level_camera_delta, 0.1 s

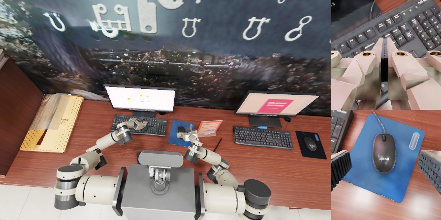R 158 1175 521, -10 82 56, 99 0 16, 75. L -137 1218 616, 38 80 46, 78 -1 -63, 0. Camera 1308, 1 86 52, 100 -1 0

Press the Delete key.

R500500500500500500501 L524515508502502499500
